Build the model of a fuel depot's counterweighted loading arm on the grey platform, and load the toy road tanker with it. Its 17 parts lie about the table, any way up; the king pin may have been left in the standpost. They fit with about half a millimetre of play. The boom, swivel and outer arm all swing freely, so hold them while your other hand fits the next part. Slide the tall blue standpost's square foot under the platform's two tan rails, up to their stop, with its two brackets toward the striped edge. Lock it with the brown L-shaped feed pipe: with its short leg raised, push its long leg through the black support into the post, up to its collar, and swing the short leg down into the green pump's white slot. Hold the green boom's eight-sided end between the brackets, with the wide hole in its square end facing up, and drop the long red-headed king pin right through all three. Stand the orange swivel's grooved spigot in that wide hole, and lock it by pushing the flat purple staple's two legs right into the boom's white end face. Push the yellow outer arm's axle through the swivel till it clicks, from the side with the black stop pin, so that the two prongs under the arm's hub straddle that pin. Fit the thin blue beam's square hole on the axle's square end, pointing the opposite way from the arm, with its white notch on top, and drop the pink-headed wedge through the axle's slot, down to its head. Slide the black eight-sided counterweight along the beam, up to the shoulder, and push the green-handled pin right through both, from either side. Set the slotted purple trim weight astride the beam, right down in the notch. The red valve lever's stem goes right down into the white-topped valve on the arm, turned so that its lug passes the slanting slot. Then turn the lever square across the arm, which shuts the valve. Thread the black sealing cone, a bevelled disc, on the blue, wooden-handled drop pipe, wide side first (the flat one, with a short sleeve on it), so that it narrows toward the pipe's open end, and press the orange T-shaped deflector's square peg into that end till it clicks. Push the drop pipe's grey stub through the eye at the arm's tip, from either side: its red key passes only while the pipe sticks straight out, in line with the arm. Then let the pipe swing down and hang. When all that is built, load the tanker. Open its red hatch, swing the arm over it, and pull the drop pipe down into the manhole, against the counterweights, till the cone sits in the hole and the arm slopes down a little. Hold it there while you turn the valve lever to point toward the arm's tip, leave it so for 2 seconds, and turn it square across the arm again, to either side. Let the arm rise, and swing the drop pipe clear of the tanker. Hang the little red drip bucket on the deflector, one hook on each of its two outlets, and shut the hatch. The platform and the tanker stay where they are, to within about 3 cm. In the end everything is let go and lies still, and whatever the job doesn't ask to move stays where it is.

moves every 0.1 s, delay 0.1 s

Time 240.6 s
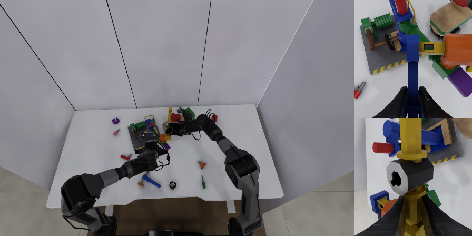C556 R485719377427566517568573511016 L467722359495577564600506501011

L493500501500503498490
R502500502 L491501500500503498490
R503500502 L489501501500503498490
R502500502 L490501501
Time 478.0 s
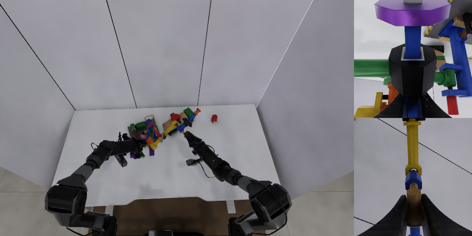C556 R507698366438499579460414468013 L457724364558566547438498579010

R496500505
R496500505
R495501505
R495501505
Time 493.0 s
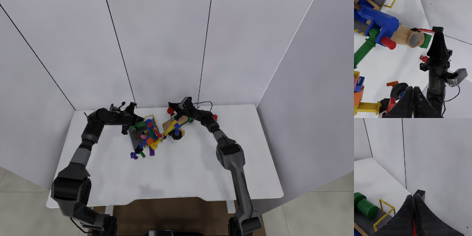C556 R488723425416516552553500585000 L457693380557569544534431565000

R497500504
R498500502
R499500502
R499500502
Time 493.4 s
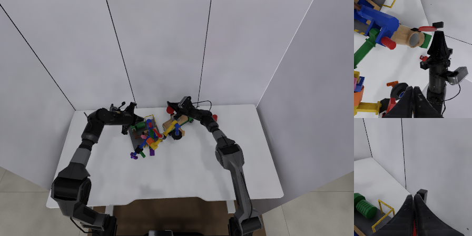C556 R487723426416516552553501585000 L457693380557569544534431565000

R499500502
R499499501
hold
hold
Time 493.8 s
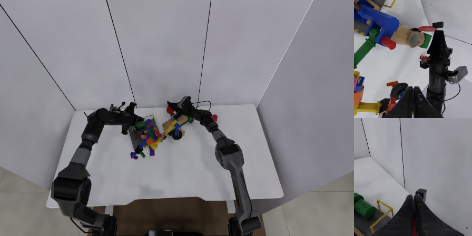C556 R487723426417517553554500584000 L457693380557569544534431565000

hold
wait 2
R510497494499500501500
R520495488498501501500
R526491481493502505500
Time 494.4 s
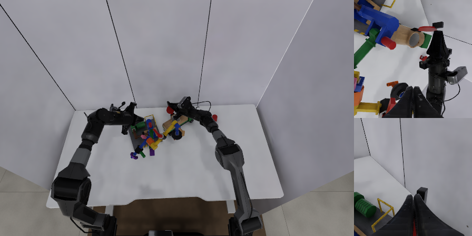C556 R487724425417518553554501584000 L457693380557569544534431565000

R529487477489503508500
R529485473485505512540
R528485470483506514540
R527485469483507515540
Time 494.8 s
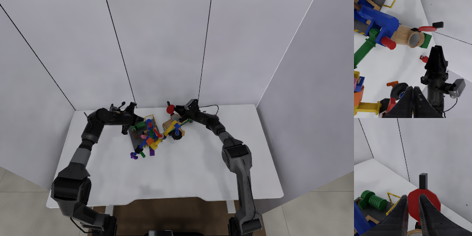C556 R497720416419519556559519579031 L457693380557569544534431565000

R528485468483507516521
R528484468484508517507
R527484468484509518500
R526484468485509518500
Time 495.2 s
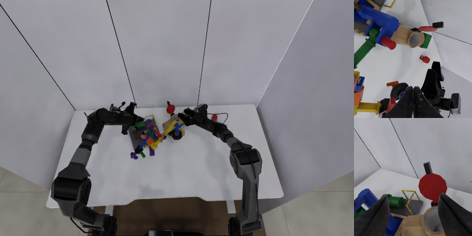C556 R504717406422518560561540568051 L457693380557569544534431565000

R525484468486509518500
R524484468486509519500
R523484468487510520500
R519485468488509521500
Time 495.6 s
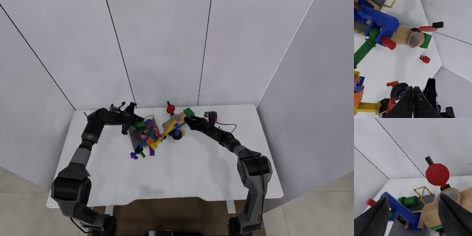C556 R513712393427514567558564550051 L457693380557569544534431565000

R517485468489509521500
R514486469489508521500
R511486469489508521500
R506487469490507522500
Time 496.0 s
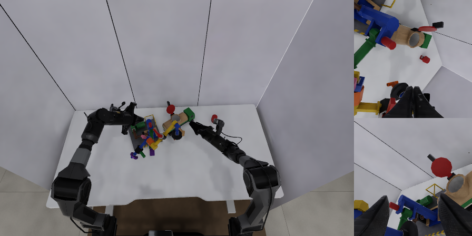C556 R517709384432509573548580536051 L457693380557569544534431565000

R502488468491506522500
R498489470491505522500
R495490472492504522500
R492491475492502521500
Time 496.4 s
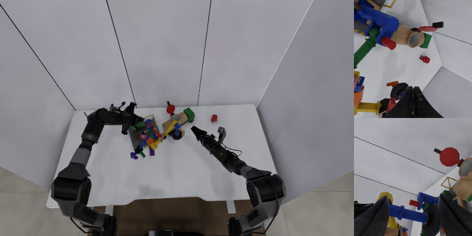C556 R517706373437502577529593521051 L457693380557569544534431565000

R491492477493501519500
R494493484496501513500
R493494486497500512500
R493495487497500511500
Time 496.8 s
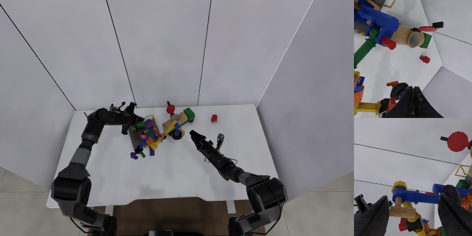C556 R514705367438498578514598514051 L457693380557569544534431565000

R492495487497500511500
R495495491498500508500
R497495493499500507500
R497496493499499506500
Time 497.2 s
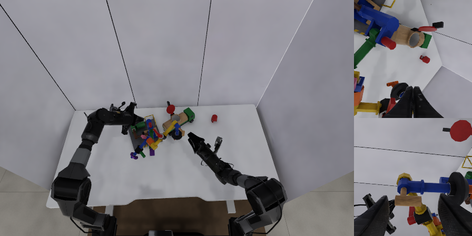C556 R511704364438495578505599509051 L457693380557569544534431565000

R496496491499499506500
R495496491499499506500
R495496491499500507500
R497496494499500506500
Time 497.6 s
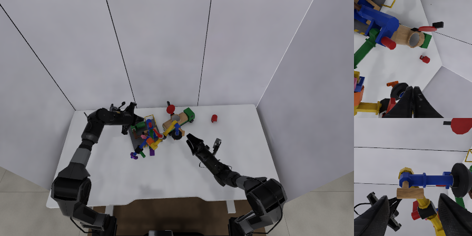C556 R509704362437495578500600507051 L457693380557569544534431565000

R500497496500500504500
R501497498
R501497498
R501497498
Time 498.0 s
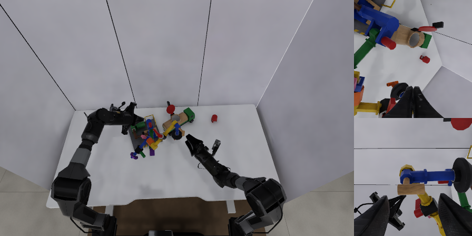C556 R508704361438494578497600505051 L457693380557569544534431565000

R501497498
R501498498
hold
hold
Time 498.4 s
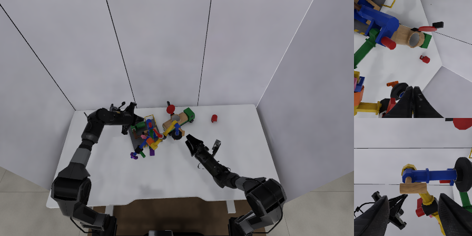C556 R508703361438492578496600506051 L457693380557569544534431565000

hold
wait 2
R495500507
R491500512
R488500516499499499500
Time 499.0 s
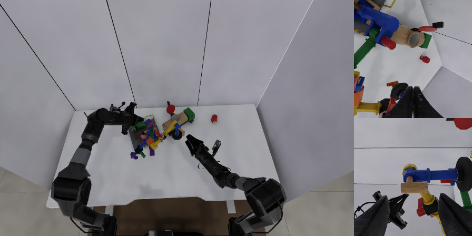C556 R508702361438491578495600507051 L457693380557569544534431565000

R487502516
R489504514
R490505512
R490504510
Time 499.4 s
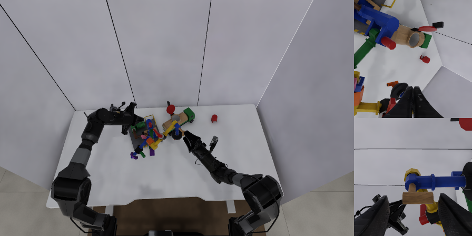C556 R506702365438491578495600507051 L457693380557569544534431565000

R490504509
R491504510
R492504509
R494504507
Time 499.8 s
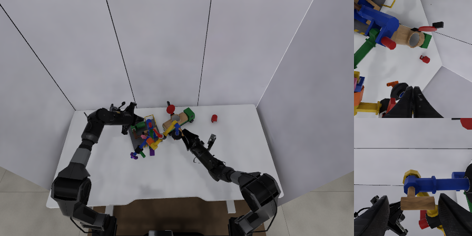C556 R503702367437491577495600507051 L457693380557569544534431565000

R495504505
R496504504499500499495
R496504504499500499495
R497505504499500499495
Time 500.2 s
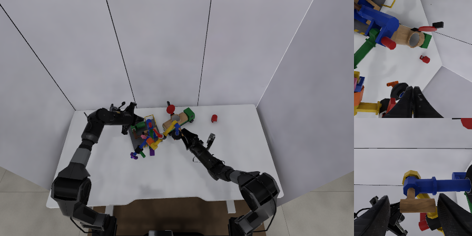C556 R503702368437492577496600507047 L457693380557569544534431565000

R497504504499500499495
R498503503499500499495
R499502502499500499495
R499501501499500500495
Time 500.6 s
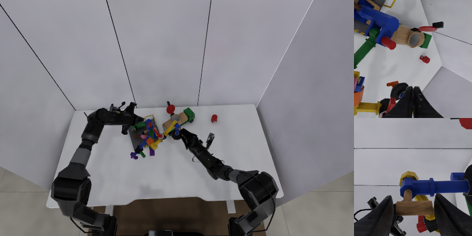C556 R502702369437492577496600507041 L457693380557569544534431565000

R500501500500500500495
R500500500500500500495
R500500500500500500495
R500500500500500500495
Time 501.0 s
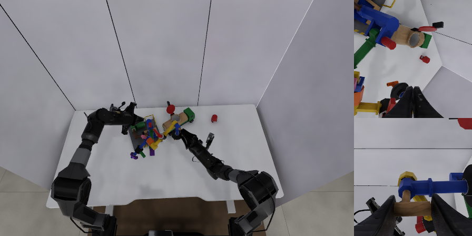C556 R502703369437493577496600506035 L457693380557569544534431565000

R500500500500500500495
R500500500500500500495
R500500500500500500495
R500499500500500500508
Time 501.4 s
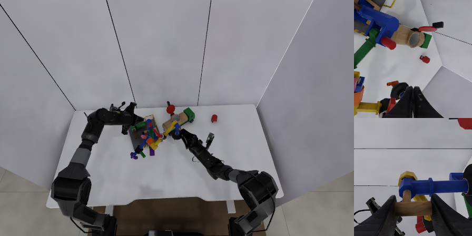C556 R502703369437493577496600506034 L457693380557569544534431565000

hold
hold
hold
R505500509500501501500
R510501518500502501500
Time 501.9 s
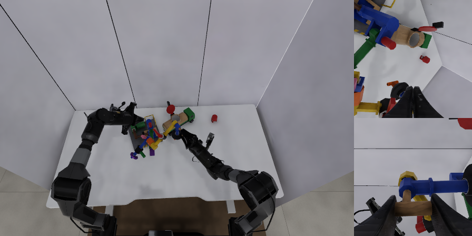C556 R502703369437493577496600506034 L457693380557569544534431565000

R513502525500503501500
R515500529500503501500
R514500530500503502500
R513501531500503502500
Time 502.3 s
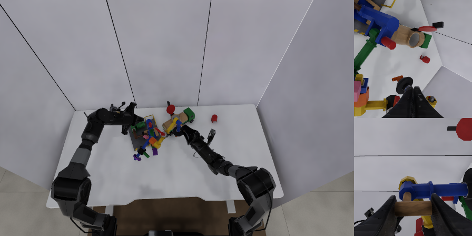C556 R506704377439493579496600505034 L457693380557569544534431565000

R512502531499504501500
R510502531499504501500
R509503532499504501500
R508503532499503501500
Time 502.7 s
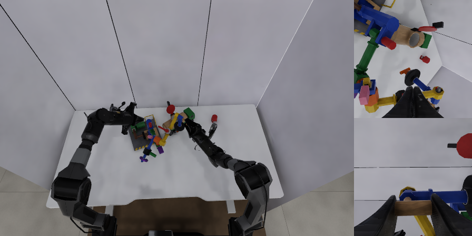C556 R508704387442492581494600505034 L457693380557569544534431565000

R506503532499503501500
R505504532498503501500
R503504532498504501500
R502505532498504501500
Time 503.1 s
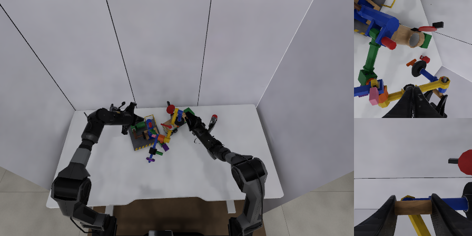C556 R509705397445492583494600505034 L457693380557569544534431565000

R500504532498504501500
R500505532498504501500
R499505530497504501500
R499504526497504501500
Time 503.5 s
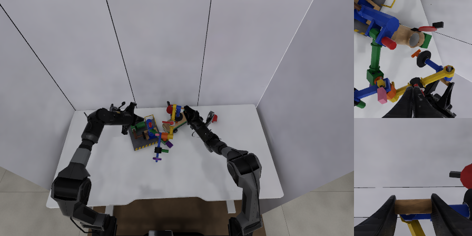C556 R507706407447493584494600504034 L457693380557569544534431565000

R500504522498504501500
R501503514498503501500
R500503511
R499502510
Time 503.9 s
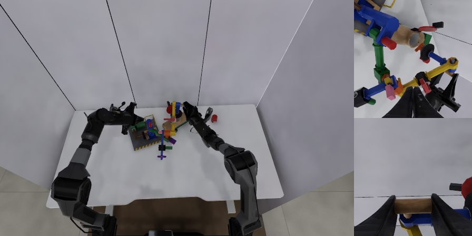C556 R507707412449494586493600503034 L457693380557569544534431565000

R498502510
R498502510
R498502510499502500500
R498502510
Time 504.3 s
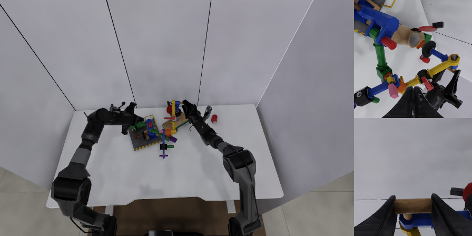C556 R506707415450494586493600503034 L457693380557569544534431565000

R499503508
R501502505
R501502502
R502502501
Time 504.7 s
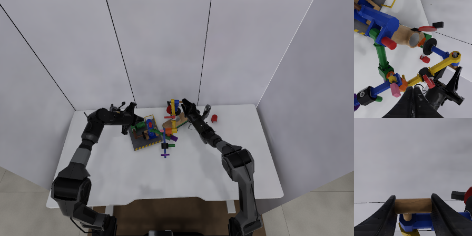C556 R505707417451494587493600502034 L457693380557569544534431565000

R502502501
R502502501
R502502501
R501502501
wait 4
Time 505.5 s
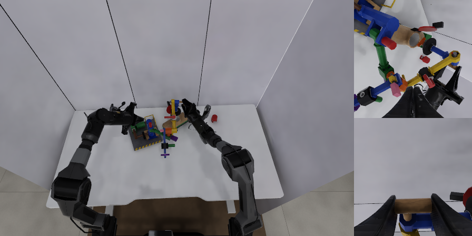C556 R505708417451495587493600502034 L457693380557569544534431565000

hold
R500502499
R500505498500501500500
R500506497
R500508496500502500500
R499509495
R499509495501502501500
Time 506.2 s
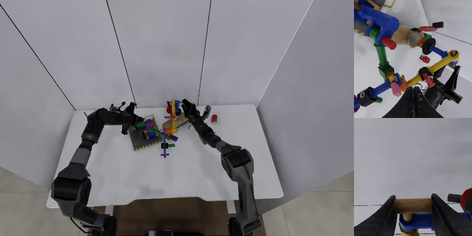C556 R506709417453495588494600502034 L457693380557569544534431565000

R498508495
R498506495
R497504496
R497503496
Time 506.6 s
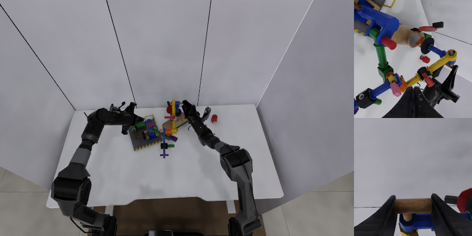C556 R506710417455494589493600503034 L457693380557569544534431565000

R497503496
R497503496
R498503496
R498503497
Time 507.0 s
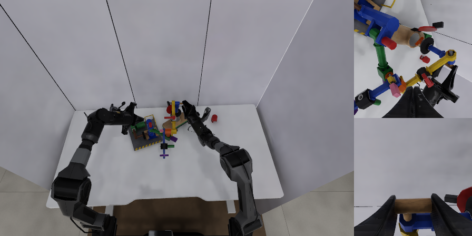C556 R505710417455494589493600503034 L457693380557569544534431565000

R499502499
hold
hold
hold
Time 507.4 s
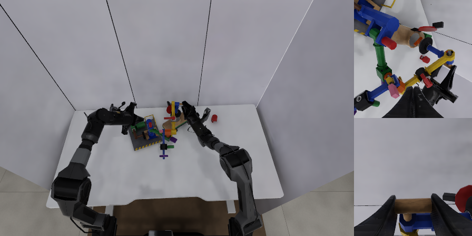C556 R505711416455494589493600503034 L457693380557569544534431565000

hold
R500502499
R500505499500501500500
R500508498
R500510499500502500500
R500510499
R499510499
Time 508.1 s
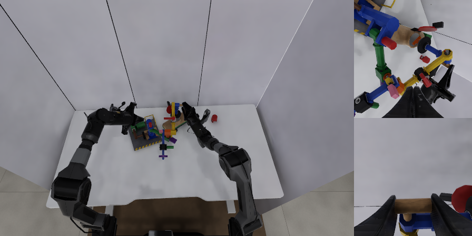C556 R505713416456494590492600503034 L457693380557569544534431565000

R499507499
R499507500
R499508500
R498509500
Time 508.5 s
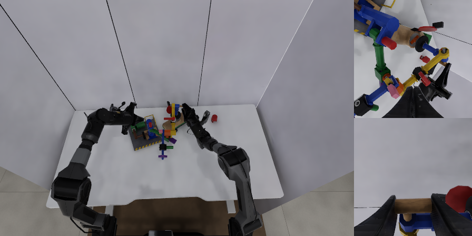C556 R505715416456494590492600503034 L457693380557569544534431565000

R499507500
R499506500
R498507500
R498508500
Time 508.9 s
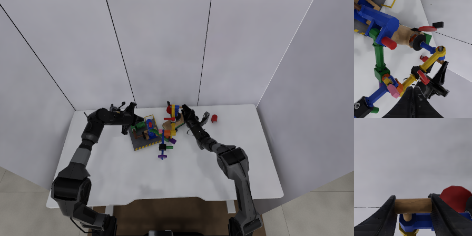C556 R505718416456494590492600503034 L457693380557569544534431565000

R499506500
R499505500
R498505500
R498507500
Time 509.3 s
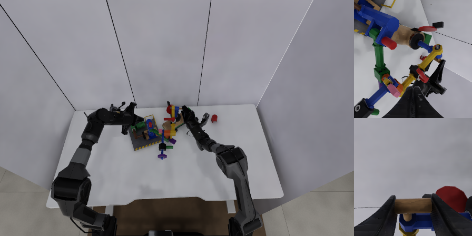C556 R505721416456494590492600503034 L457693380557569544534431565000

R499505500
R498505500
R499506501
R499509501
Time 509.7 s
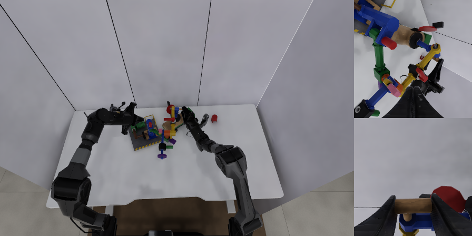C556 R505722416457493590491600503034 L457693380557569544534431565000

R499508501
R499508501
R499508502
R499509502
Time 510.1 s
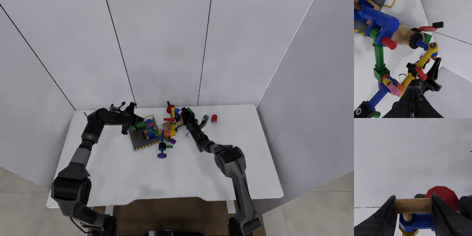C556 R505725416456493590491600503034 L457693380557569544534431565000

R499507502
R499503502
R500501502
R500500502
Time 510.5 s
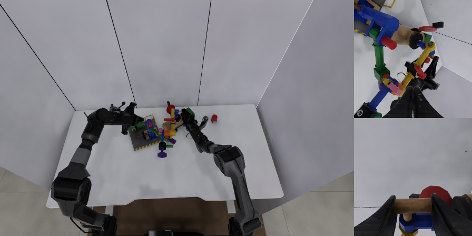C556 R505727416456494590492600503034 L457693380557569544534431565000

R500500502
R500499502
hold
hold
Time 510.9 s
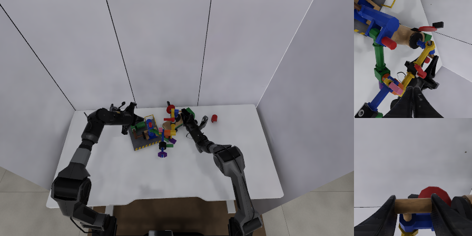C556 R505727416456494590493600503034 L457693380557569544534431565000

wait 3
R499501500 L510503503499501500500
R499503499 L520507507498503500500
R499503499 L532511511496504499500
R499503499 L538513513496505499500
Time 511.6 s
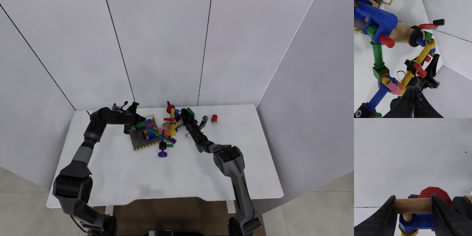C556 R504727416456494590493600503034 L460694381558570542535433565000

R499502499 L534512511497504499500
R499502499 L533512511497503499500
R499501499 L532512511498502499500
L530511511499502500500
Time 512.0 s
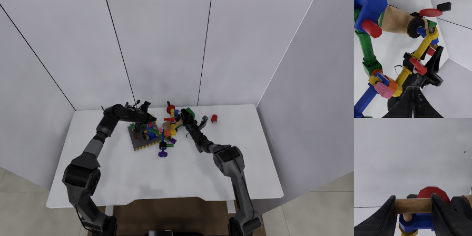C556 R504728416456494590493600503034 L472699384561572535538436567000

L526510510499502500500
L520509508
L516508507
L512507505
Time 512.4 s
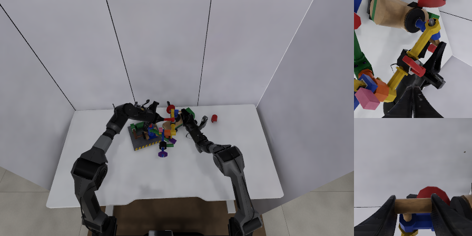C556 R504728416456494590493600503034 L480703386561572531540437567000

L511505505501500499500
L509504504
L509503504
L509503504
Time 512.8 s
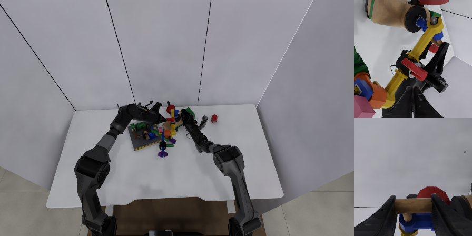C556 R504728416456494590493600503034 L482706387561573531540438567000

L510503504501500499500
L508501503
L506499502
L504498502
